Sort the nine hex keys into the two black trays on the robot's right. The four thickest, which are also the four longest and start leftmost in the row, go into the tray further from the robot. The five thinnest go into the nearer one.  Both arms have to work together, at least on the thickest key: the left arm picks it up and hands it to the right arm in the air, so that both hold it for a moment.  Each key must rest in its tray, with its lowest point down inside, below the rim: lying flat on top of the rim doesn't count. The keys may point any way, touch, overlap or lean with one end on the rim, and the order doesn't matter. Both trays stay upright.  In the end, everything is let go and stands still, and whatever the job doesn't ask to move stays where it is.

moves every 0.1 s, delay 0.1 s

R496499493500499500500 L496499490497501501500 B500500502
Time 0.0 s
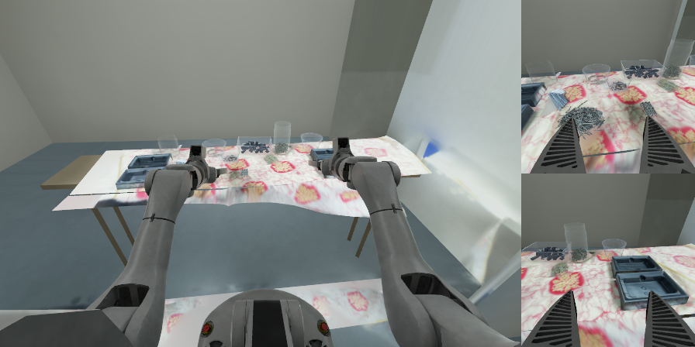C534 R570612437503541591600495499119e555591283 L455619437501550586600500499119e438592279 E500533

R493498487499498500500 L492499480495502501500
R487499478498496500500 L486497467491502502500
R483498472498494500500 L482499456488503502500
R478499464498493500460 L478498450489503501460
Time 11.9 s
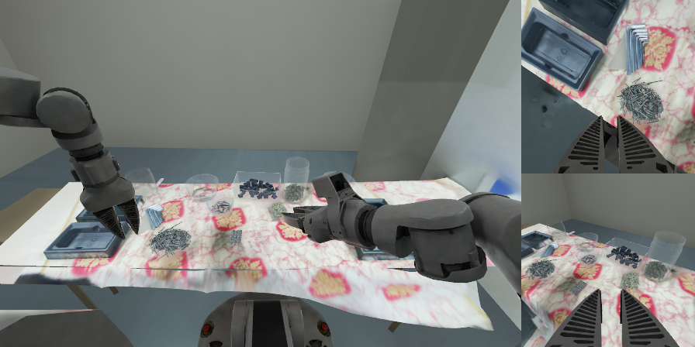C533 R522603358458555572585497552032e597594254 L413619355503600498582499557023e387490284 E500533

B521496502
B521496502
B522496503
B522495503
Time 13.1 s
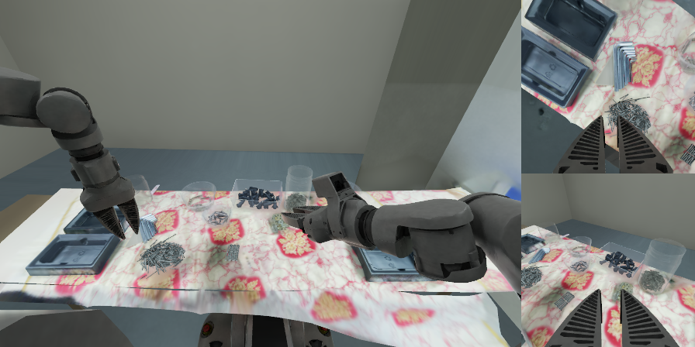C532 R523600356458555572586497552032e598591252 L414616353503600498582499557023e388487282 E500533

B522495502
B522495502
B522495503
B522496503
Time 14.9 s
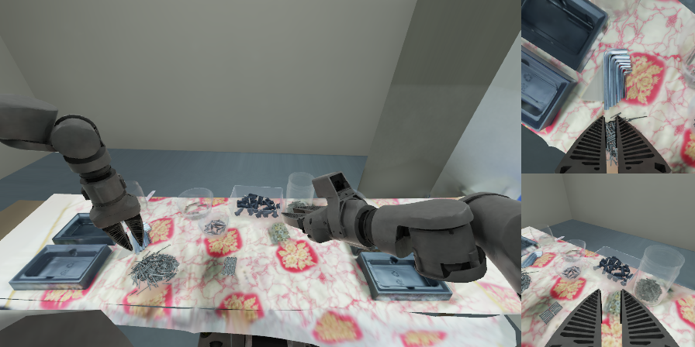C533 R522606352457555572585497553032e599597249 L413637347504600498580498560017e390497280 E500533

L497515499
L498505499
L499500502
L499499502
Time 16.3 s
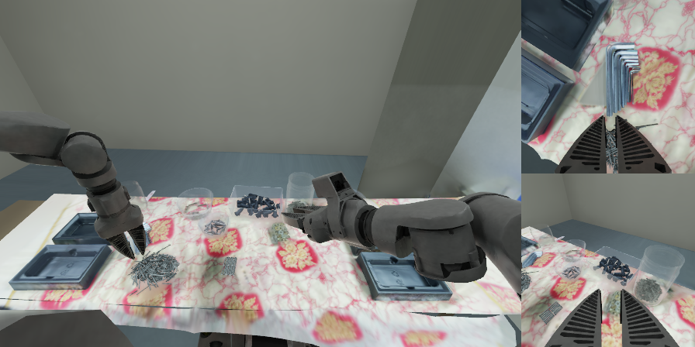C533 R522606352457555572585497553032e599597249 L412644347503600498580499560017e391500284 E500533

L498503501
L498503500
L499503500
hold
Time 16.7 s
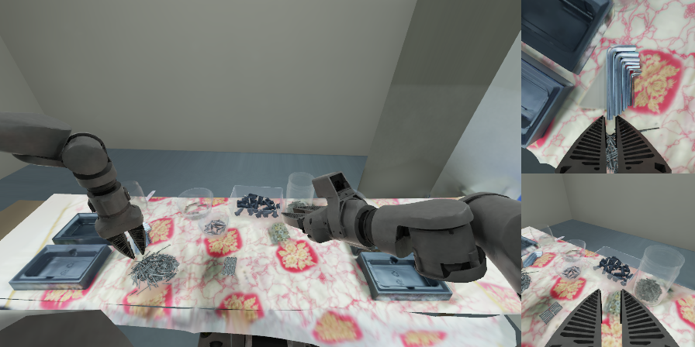C533 R522606352457555572585497553032e599597249 L411645348503600498580499560017e391500285 E500533

hold
hold
hold
L500500499500501500483
L500500500500501500483
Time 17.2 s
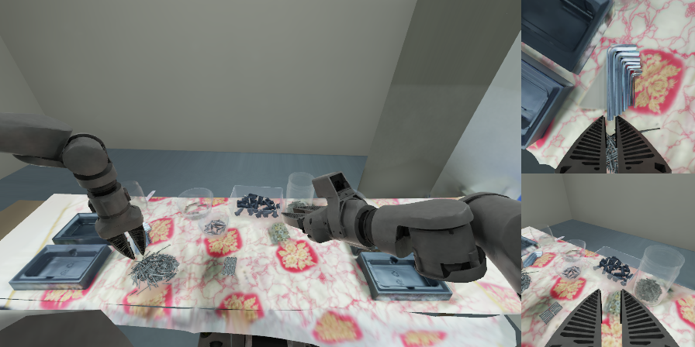C533 R522606352457555572585497553032e599597249 L411645348503600498580499560017e391501286 E500533

L501500500500500500492
L501500500500500500492
L501500500500500500492
L501499499
L501498499
hold
L500499499
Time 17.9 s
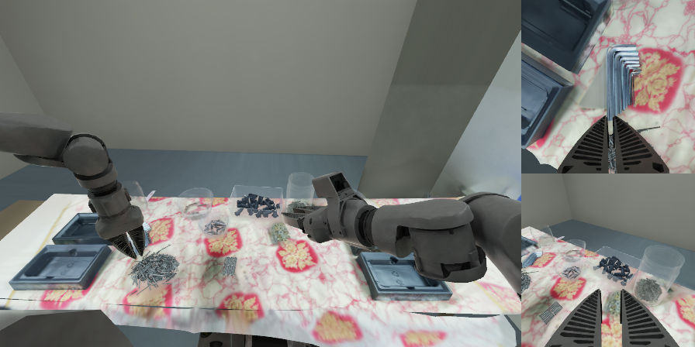C533 R522606352457555572585497553032e599597249 L412645347503600498581499559009e391500286 E500533

L500499499
L500498500
L500492500
L500488500
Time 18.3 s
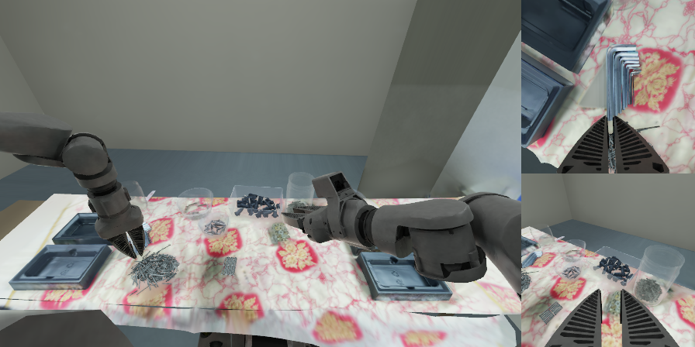C533 R522606352457555572585497553032e599597249 L411645347502600498581500559009e391500285 E500533

L505483503
L510481504
L508487504
L504494503
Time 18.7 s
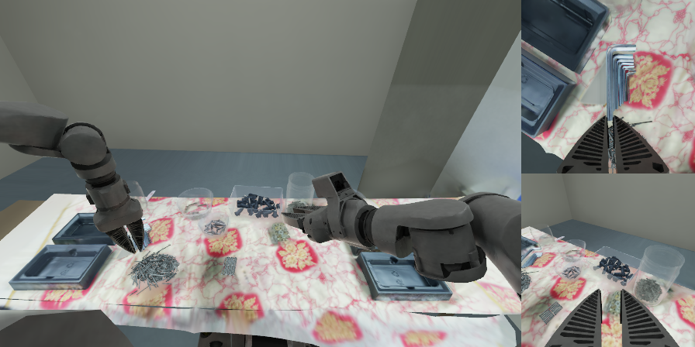C533 R522606352457555572585497553032e599597249 L412639348502600497580500560009e391498283 E500533

L501498500
L501499500
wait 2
R500501500500499500500 L502494500500505500492
R500501501 L501488500500509501492
R502501503e520488500 L501483503501514503492
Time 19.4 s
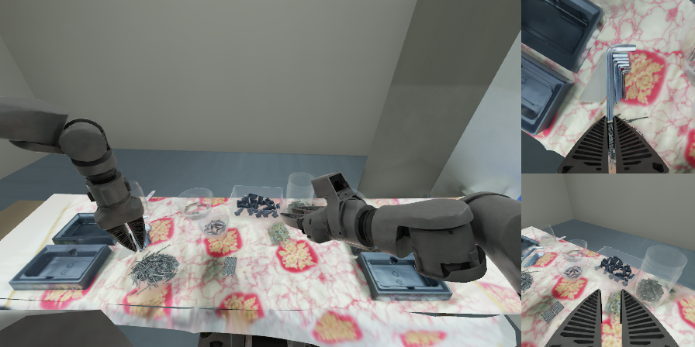C533 R521606352456555571584497554032e599597249 L414637348503600497582499558009e391497283 E500533

R501501502e525484501 L502480503501517503492
R500503500 L507478502501519503492
R498503499 L510478503501519503492
R497503499e515489501 L517478503501520503492
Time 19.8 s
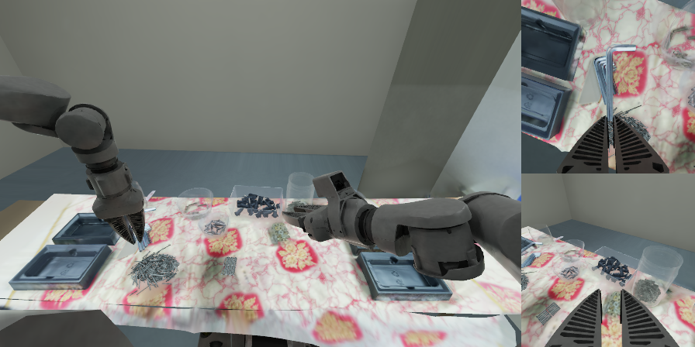C533 R523606353457555572585496553032e605593250 L416630347499600497592502538009e393493283 E500533

R497502501e518487501 L520480502501520503492
R499503501 L528481502501520503492e521476509
R498503500 L533483502501520503492e527473512
R498503501 L539484504501521504492
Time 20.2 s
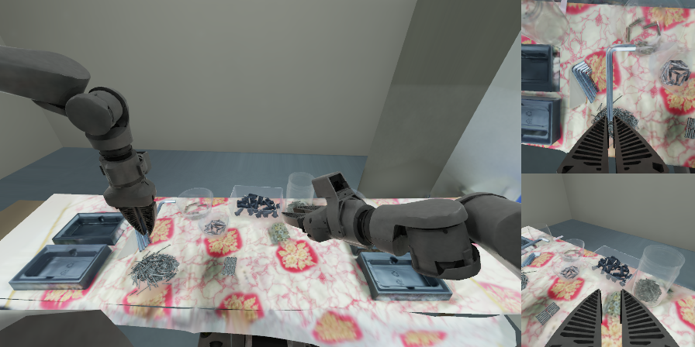C533 R522607354457555572585496553032e610590250 L428621346495600499600505508009e399485286 E500533

R498503501499499501500 L545486503501520504492
R498503501e507495501 L544493500500520504492
R498502502e507494501 L542497499500520504492
R498502502 L538500499500520504492e534488516
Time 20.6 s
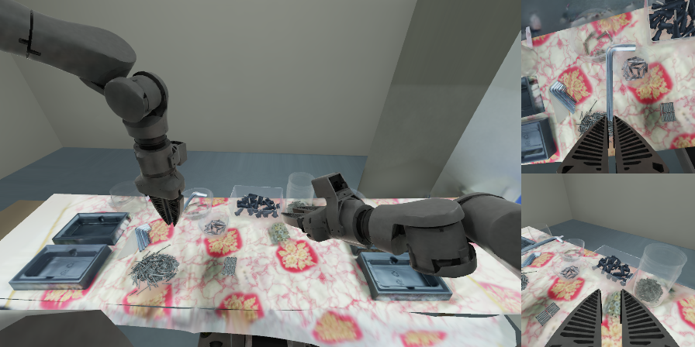C533 R522609354457555571584498554032e611589250 L446615348491600503598509480009e411478293 E500533

R498501503 L537501498500520503492e534490514
R498501502 L537500500501520504492
R498501502 L536501500500520504492
R498501502 L535502499500520504492
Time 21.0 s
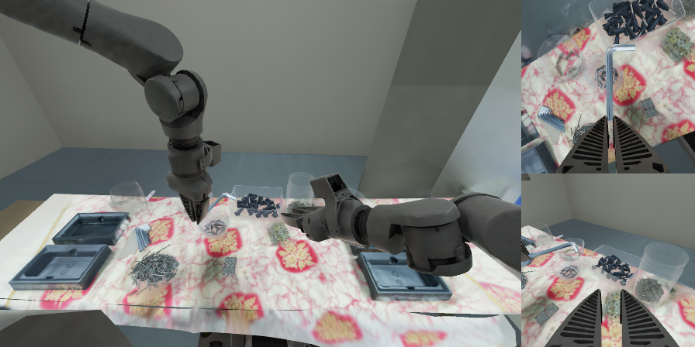C533 R522609355457556571584498554032e611589251 L460614348489599507589513457009e422474298 E500533

R498501502 L534503500500520503492
R498501502 L534504500500520503492
R498501502 L533504500500519504492
R498501501 L530504500500517503492
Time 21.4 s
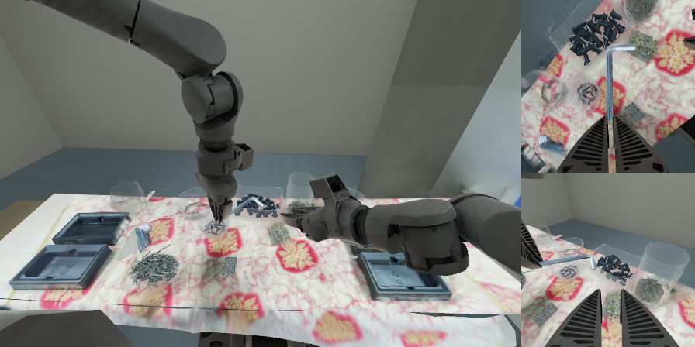C533 R522610356457556571584497554032e611589251 L476614347487599511570517431009e433474303 E500533

R498500501 L526504501500516503492e518508510
R498501501 L519504500500512502492
R498501501 L513504499500509502492
R498500501 L506503500500505501492
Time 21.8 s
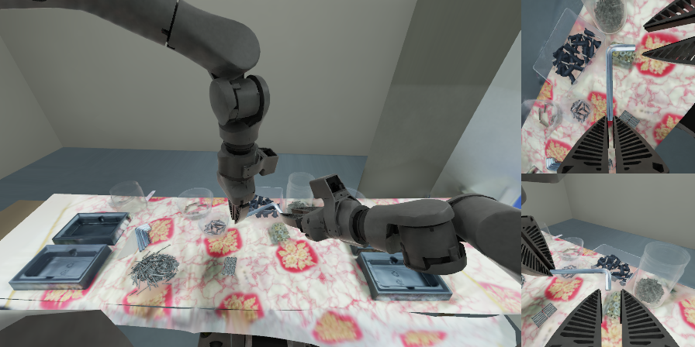C533 R522611356457556571584497554032e611589251 L485615347487598514555519419009e440476306 E500533

R498499500 L502502501
R498499500 L500501501
R498499500 L500501502
R498499500 L500501502
hold
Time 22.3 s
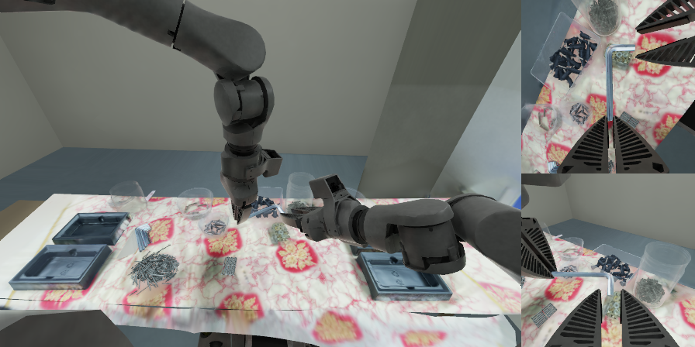C533 R522611356456555571584498554032e611589251 L486615347487598514553519417009e441477307 E500533

hold
hold
R495505507
R492510515
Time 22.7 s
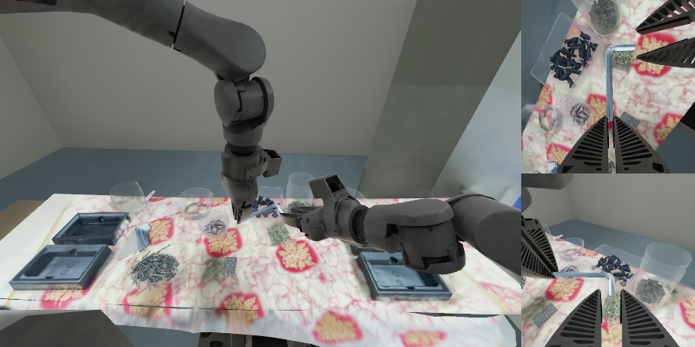C533 R521611356456555571584498554032e611589252 L486615348487598515552520417009e442477307 E500533

R493507518500501500500
R494505516
R498502511501501500468
R501500504500501500468
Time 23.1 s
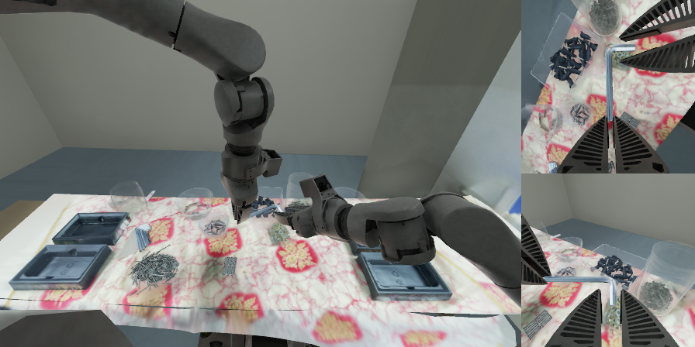C533 R518615362456556571584498554021e607592256 L486615348487598515552520417009e442477307 E500533

R500500500500500500490
R499500499500500500491
R499501499500500500491
hold
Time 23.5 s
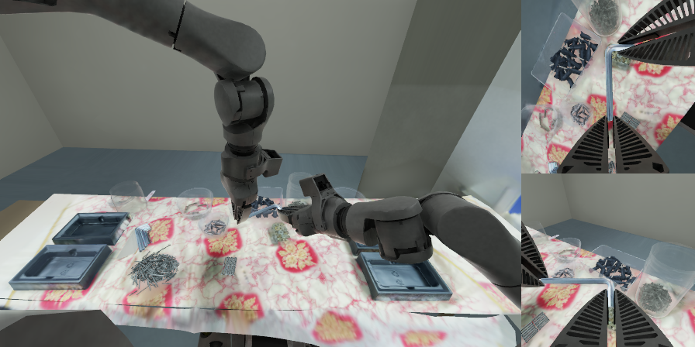C533 R518615363457555571585498553010e607592256 L486615348486598515552520417009e442477307 E500533

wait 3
L500500499500500500516
L500500499500500500516
L500500500500499500513
hold
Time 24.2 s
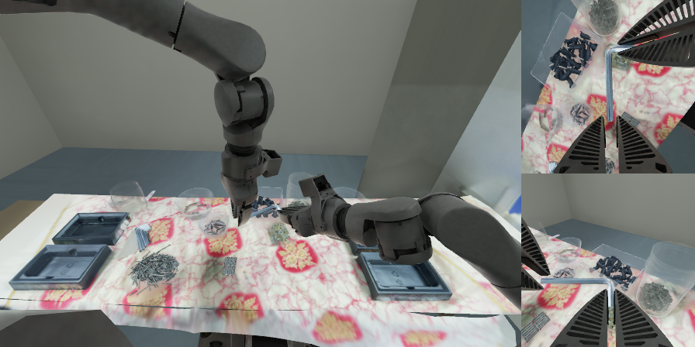C533 R517615362457555571585498553010e607592256 L486615348486598515552520417022e441477307 E500533

hold
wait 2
L490500496500498500500
L479500492500495499500
R507499499499501500491 L472500491500489498500
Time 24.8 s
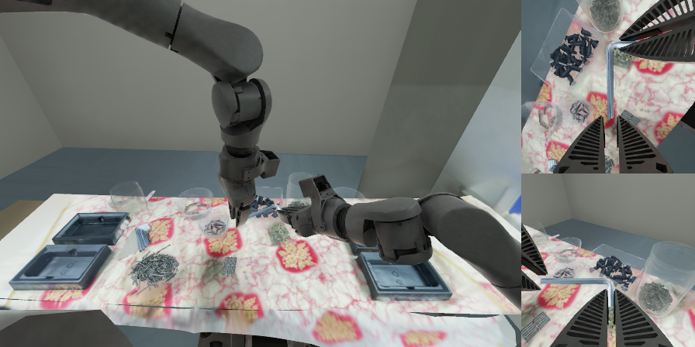C533 R517615362457555571585498553010e607592256 L485616347486598514553520418023e441477307 E500533

R512499498499502499491 L469500493500485498500
R521501496499504498491 L469499496500482497500
R528502494498505498491 L469499497500480496500
R537504492497507498491 L470499499500480496500
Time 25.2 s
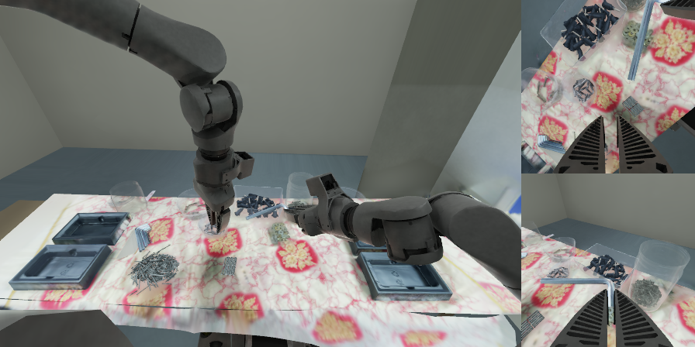C533 R524614362461556573587497549010e609591254 L471617343486598510572517433023e430475303 E500533

R543505491497508497491 L472499500500480497500
R547506489496509497491 L472500500500480497500
R549507488496509497491 L472500500500480497500
R549509488496509497491 L472500501500479496500
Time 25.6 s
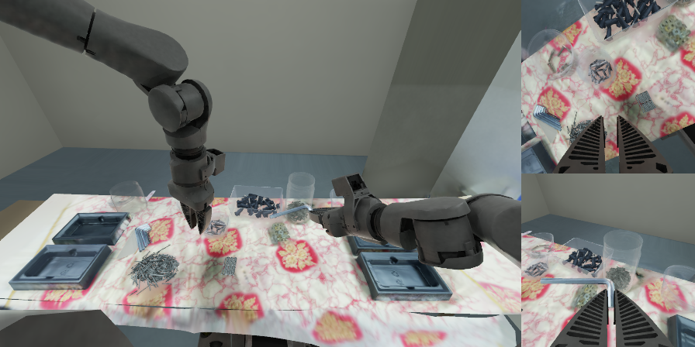C533 R540614361471559575592495540010e613587247 L461617343487599506587514453023e422475299 E500533

R548511487495509497491 L471501502500480496500
R549511488495509497491 L467502503500480497500e484498486
R550511490495509497491 L465503503500479497500e485499486
R549512490496508498491e507488479 L461504507501480497500
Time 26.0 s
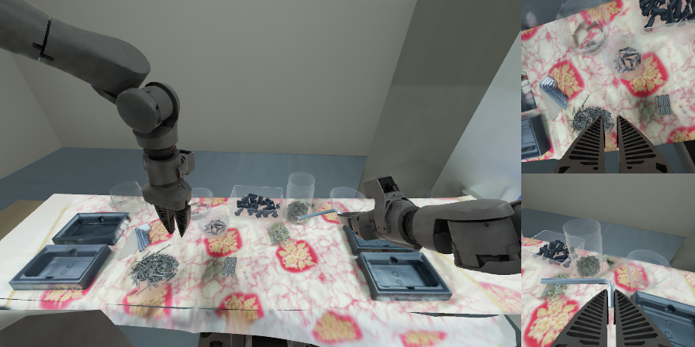C533 R563615358485564576596492525010e617584238 L446619343490600500598510484023e412477293 E500533

R549512491496508498491e507488479 L455508507501480497500
R550515491496509497491 L450515508501480496500
R549514493496509497491 L448520509501481496500
R549515494496508498491 L459524508500481497500
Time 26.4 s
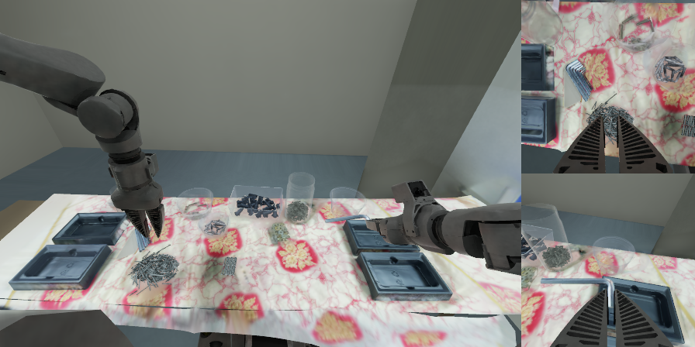C533 R584619356497567574599489513010e619580231 L427624346495600499599505513023e403482288 E500533

R549514495497508498491e504491488 L471527504499480497500e480530499
R542514496497507498491e505490490 L482529501499480497500e480532499
R535513497498505498491 L487532496498479496500
R527509500499504498491 L493528497498482497500
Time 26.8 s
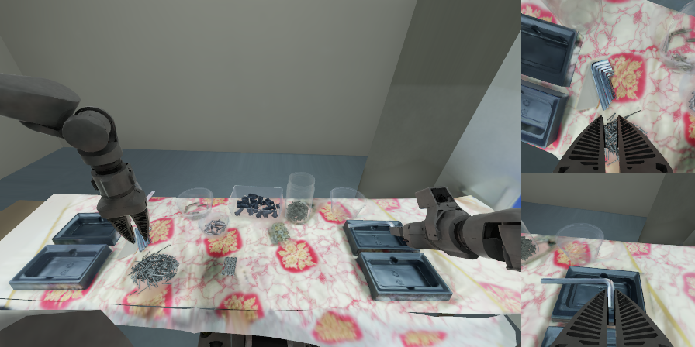C533 R600624354506570571599487504010e620578227 L416632350498600499593502536023e397490287 E500533

R520507499499503499491 L495524498499484498500
R511503500 L498517498499488498500e490518497
R505501500 L499512498499492499500e490517495
R502499501e504495500 L499510494499495499500
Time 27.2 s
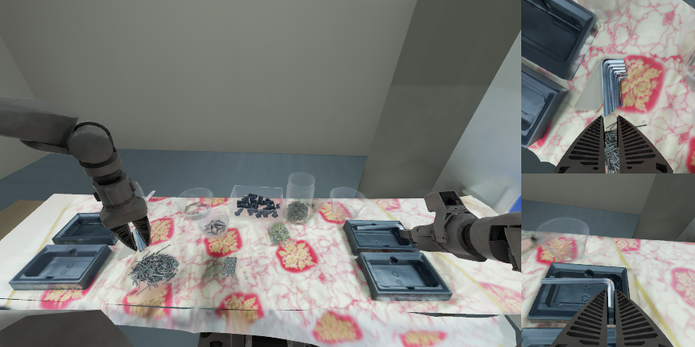C533 R608627354510571570599485501010e620577226 L414641351502600498582500557023e394497288 E500533

R502499501e504495500 L500506496
L501502498
L501501499
hold
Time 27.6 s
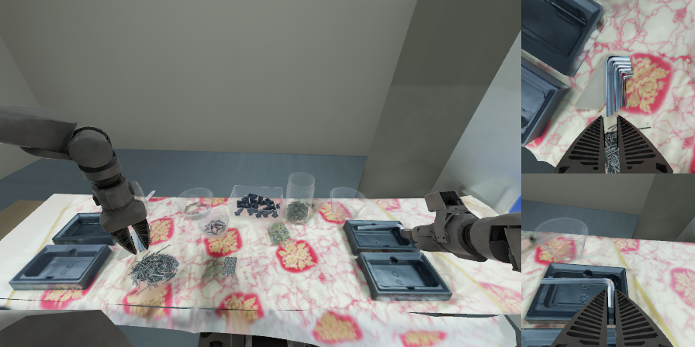C533 R609627355511571570599485500010e620576226 L413643350503600497580500560023e393500287 E500533

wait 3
R501507505 L502503499
R502515509 L502505499
R504518512 L501505500
R504519512 L499504502
R503517509 L497503503
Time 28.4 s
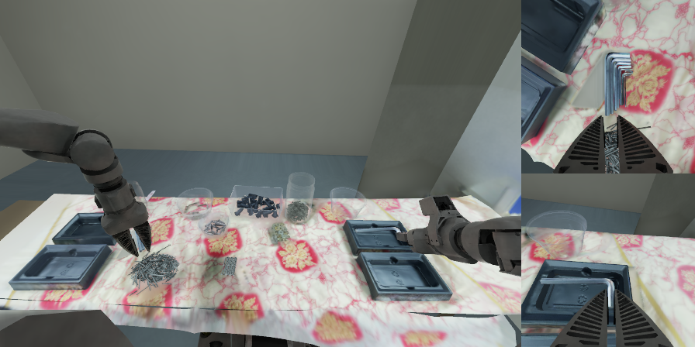C533 R609634357510571570599486501010e620577227 L414644350504600497580499560023e393501288 E500533

R502516505 L497502502
R502509502 L497502501
R501502501 L497503501
L498502501
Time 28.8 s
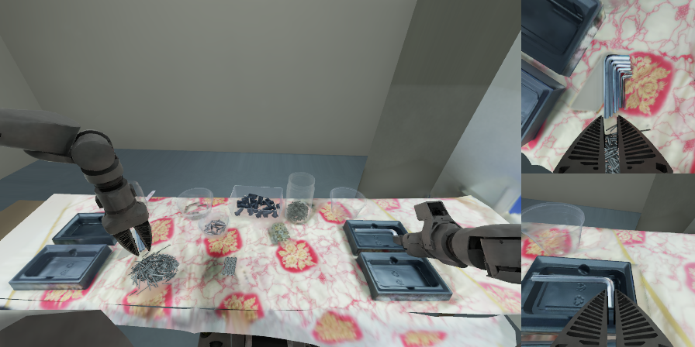C533 R609639359510571570599486500009e620578227 L414645351504600497580499560023e393501288 E500533

L498502500
L497502499
L497501499
L497501499
L497501499
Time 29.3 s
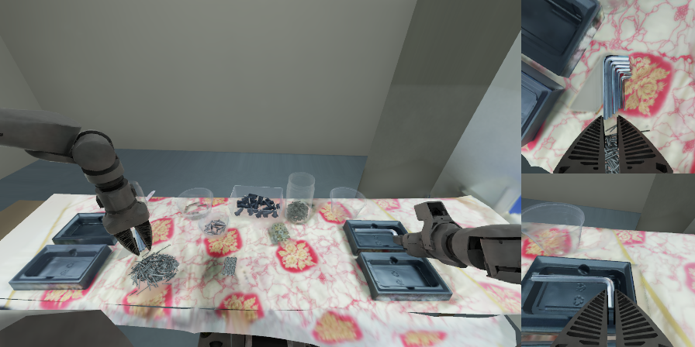C533 R609639359510571570599485500009e620578227 L414645351504600497580499560023e393501289 E500533

L497501499
L497501499
L497501499
L497501499
L497501499
L497501499
L497501499
L497501499
L497500499
L497501499
L497502499
L497502499
L497503499
R500500500500500500514 L497503499500501501486
R500500500500500500509 L496502498500501501486
R500500500500500500507 L495502497499501502494
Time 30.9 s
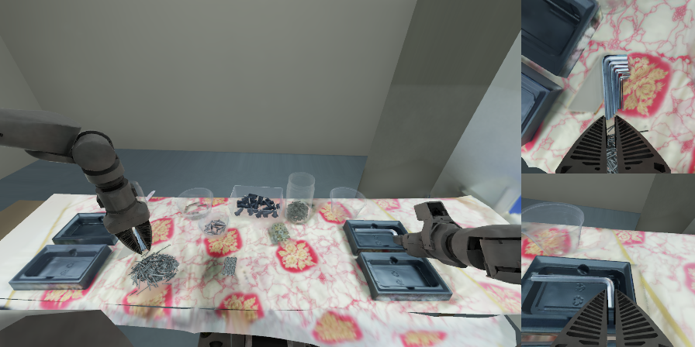C533 R610639359510571570599485500014e620578227 L415645352504600498580498560013e393501289 E500533

L495502497
L495502497e498503498
L495502497e497504498
R500493499 L496502496
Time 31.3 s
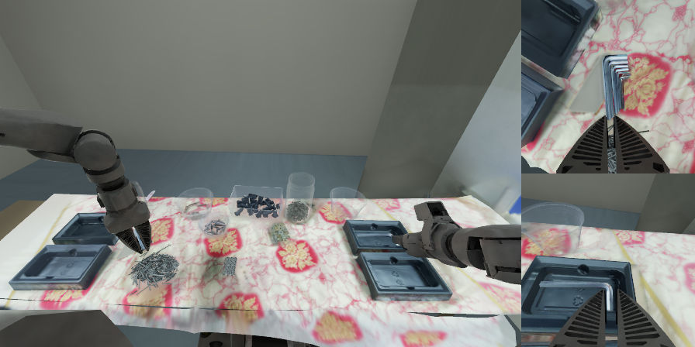C533 R610639359510571570599485500017e620578227 L414645352503600497580499559010e393501289 E500533

R500487498 L497501497
R498481497 L497501496
R498478496 L498501496
R498474495 L498500497
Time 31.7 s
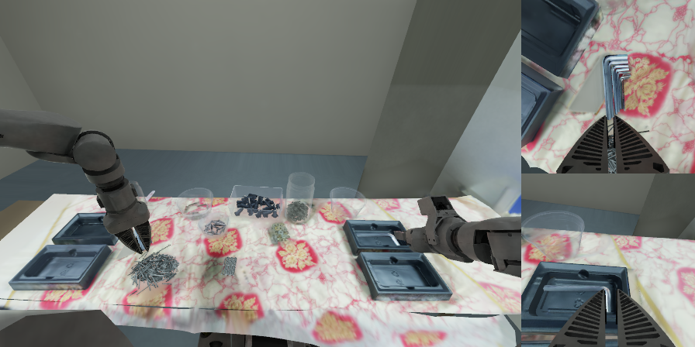C533 R610634359511570570599484500017e620577227 L414645351503600498580499560010e393502289 E500533

R498471495 L498499497
R498483497 L498494497
R498495499 L498489498
R498499500 L504483503
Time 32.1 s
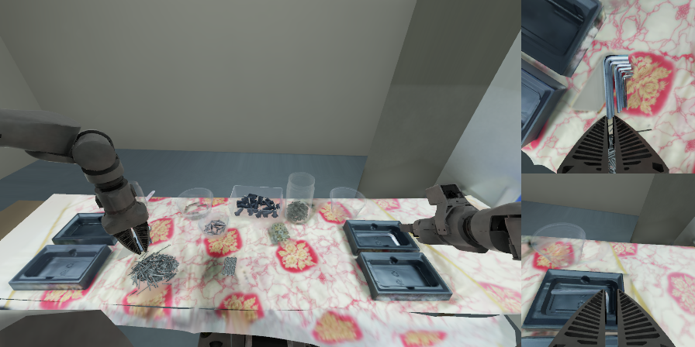C533 R610624357511570570599485500017e622576229 L413645350502600497580500560008e393501288 E500533

L509479507
Re504494499 L507485506
Re504494499 L504492504
L503496502
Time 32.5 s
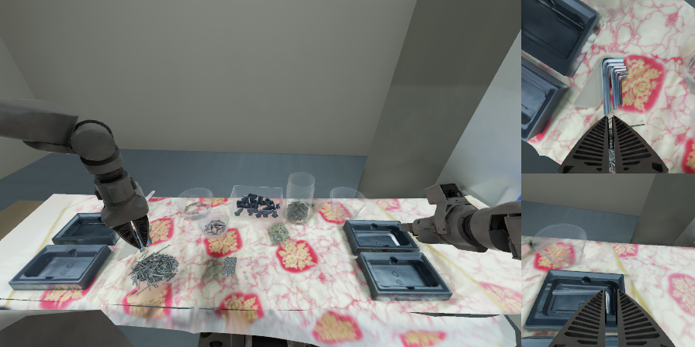C533 R609624357511570570599485500017e622575229 L415639351502600497580500560006e393499287 E500533

L502497501
L502497501
L502497502
L502498501
hold
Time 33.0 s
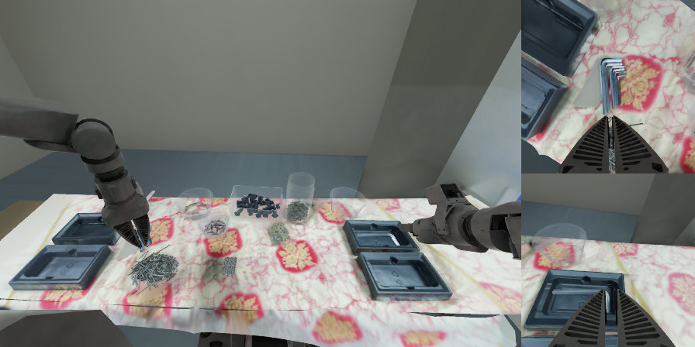C533 R609624357511571570599485500017e623575229 L415639351502600497580500559006e393499287 E500533

hold
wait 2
L498501499499499499518
L497503498498498498518
L496508497497497497510
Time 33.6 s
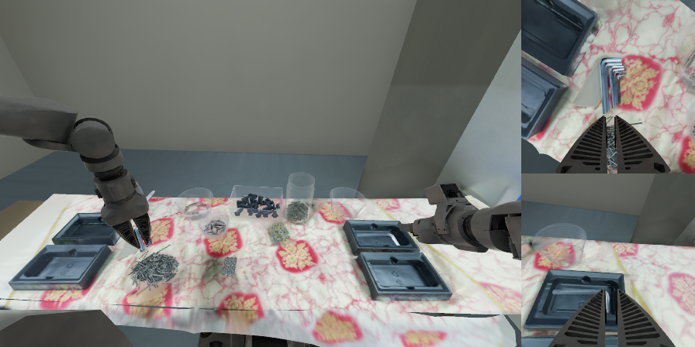C533 R609624357511571570599485500017e623574229 L415638351503600496580500560018e393499287 E500533

L496511496497497497500
L497512496497498498500
L499511497
L498510494
